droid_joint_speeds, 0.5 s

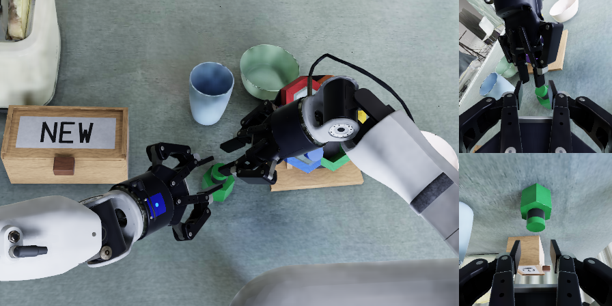R joints -40 -3 39 -65 -119 46 -51, 435 33 105, 13 63 -77, -98 19 -1, 40. L joints -50 43 -99 -100 -69 17 -1, 387 70 139, 55 -72 -41, -78 -28 -55, 39. Camera -24 178 845, 53 -17 -83, -11 -99 13

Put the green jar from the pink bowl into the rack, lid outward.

[-0.07, -0.06, 0.20, 0.05, -0.09, -0.09, 0.13, 0.55, 0.28, 0.18, 0.26, -0.22, 0.50, 0.10, -0.02, 0.55]
